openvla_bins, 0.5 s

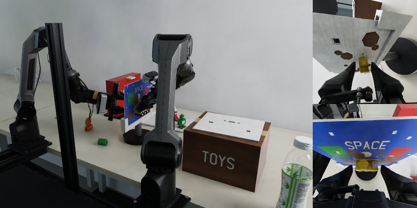R -44 7 1060, -66 54 52, 45 -26 85, 82. L -107 7 1083, 98 22 1, -21 92 33, 44. Camera 491, 0 -95 -31

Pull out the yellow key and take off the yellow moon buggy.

124 132 131 128 128 128 210 134 129 128 128 128 128 113
